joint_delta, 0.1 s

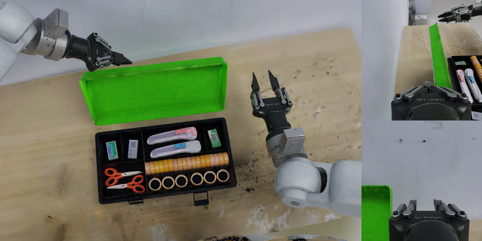R joints -51 30 -45 119 44 18 66, 462 -240 250, 98 -8 -21, -8 -100 0, 37. L joints -18 -52 84 -59 -60 -8 61, 566 78 253, -6 -74 -67, -100 9 -1, 0. Camera 86 51 1118, 33 -7 -94, -22 -98 0

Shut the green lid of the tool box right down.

R489443510502521539464518 L486592468341543563465500
